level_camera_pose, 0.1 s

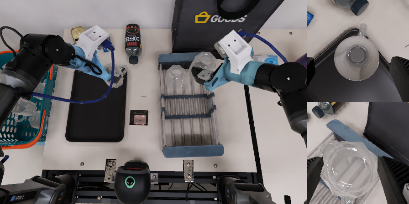R 155 502 269, -46 69 55, 76 -2 65, 69. L -168 550 281, 25 92 30, 77 0 -64, 93. Camera 832, -1 96 28, 100 1 0
R539625317454569555576498565069 L458638320525592530577500436093

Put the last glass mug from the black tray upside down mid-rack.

R539633318453569555576500565027 L460646321525593529576500435093
